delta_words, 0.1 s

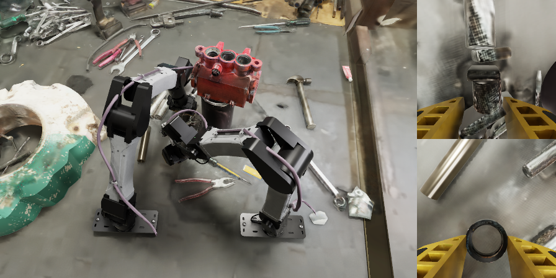R -116 797 417, -43 84 32, 78 17 60, 39. L -89 825 619, 12 98 14, 94 -7 -35, 39. Camera 854, 0 86 51, 100 0 0

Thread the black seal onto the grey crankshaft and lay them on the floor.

R right 43 up 42 near 16 tipnear 7 cw 9 tipleft 17 close 39 L left 12 up 82 near 1 tipaway 5 ccw 5 tipright 2 close 39
